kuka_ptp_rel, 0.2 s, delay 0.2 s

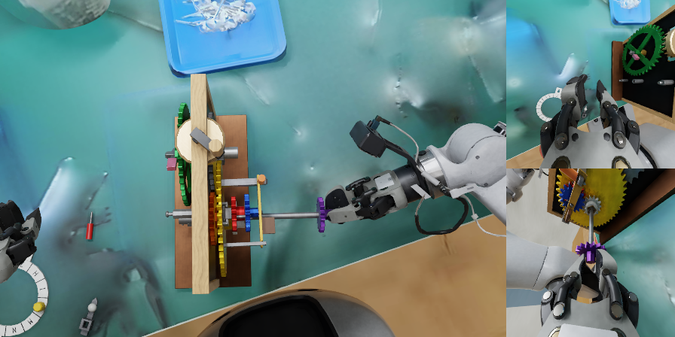R joints -79 -45 60 -80 18 -52 66, 270 -136 125, -6 98 -19, 52 -13 -84, 17. L joints 38 0 -17 -124 -6 12 -20, 383 283 231, 55 -35 -76, -26 -93 25, 15. Camera 233 5 946, 17 -5 -98, -30 -96 0

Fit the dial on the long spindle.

R: PTP_REL {A1 0.09, A2 -0.54, A3 -0.03, A4 -0.11, A5 -0.68, A6 0.46, A7 -0.32}
R: GRIP(0.0)
L: GRIP(15.4)
